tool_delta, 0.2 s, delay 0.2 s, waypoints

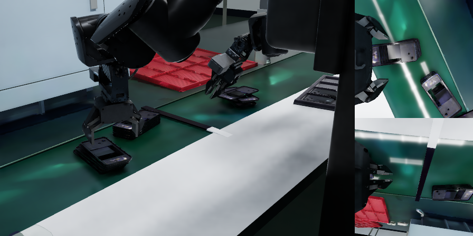R 112 434 1382, -44 85 29, -70 -53 48, 13. L -159 455 1025, -6 99 12, 90 0 43, 106. Camera 502, 0 35 94, 100 0 0

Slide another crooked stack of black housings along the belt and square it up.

R501500500500500500498 L483485500503500489501
